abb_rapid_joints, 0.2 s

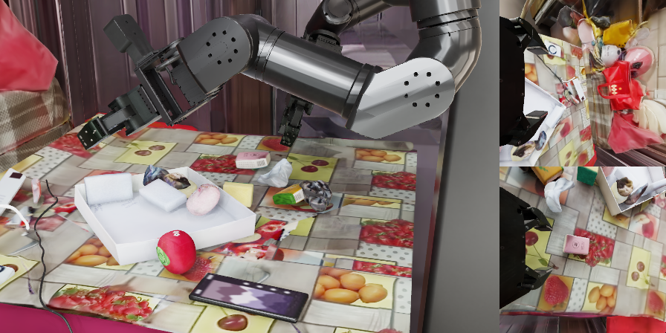R joints 16 -58 31 -119 -74 42 -37, 249 -259 64, 31 8 -95, 25 -97 0, 78. L joints 16 10 0 -124 5 53 -6, 462 227 197, 81 -13 -58, -16 -99 -1, 107. Camera -21 1116 510, 23 -91 -35, -97 -25 1
T_ROB_R: MoveAbsJ [16.4,-58.1,31.3,-118.8,-73.8,42.4,-37.3], vmax, fine, tool0;
T_ROB_R: g_MoveTo 78.2;
T_ROB_L: MoveAbsJ [15.8,9.6,0.0,-123.8,5.4,53.4,-5.9], vmax, fine, tool0;
T_ROB_L: g_MoveTo 107.4;

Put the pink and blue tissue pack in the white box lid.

T_ROB_R: MoveAbsJ [14.1,-55.2,31.2,-117.0,-75.6,44.6,-39.8], vmax, fine, tool0;
T_ROB_R: g_MoveTo 79.2;
